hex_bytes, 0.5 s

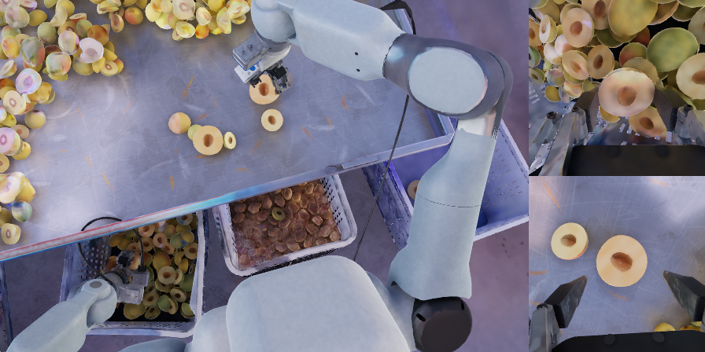R 3 951 516, -7 99 8, -64 -11 76, 87. L -396 1312 112, -1 91 41, -16 41 -90, 55. Camera 1438, 0 96 27, 100 0 0

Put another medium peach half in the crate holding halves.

8038027FA8008008002317E97E383C8057FA8007CD
